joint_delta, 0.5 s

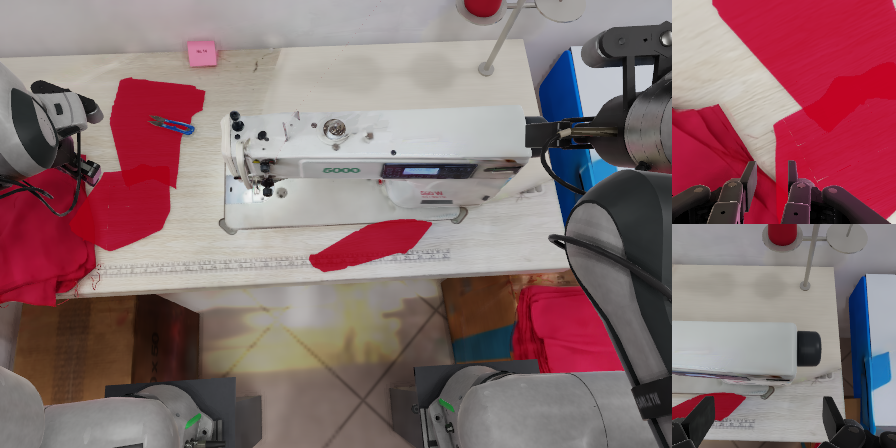R joints -1 -65 -9 -164 -7 127 -6, 344 -332 376, 46 0 -89, 1 -100 1, 89. L joints 4 16 14 -139 -8 154 50, 463 438 51, -1 0 -100, -43 -90 0, 30. Camera 65 -8 908, 31 -4 -95, -6 -100 2

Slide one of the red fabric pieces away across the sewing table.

L509511497486487525518501
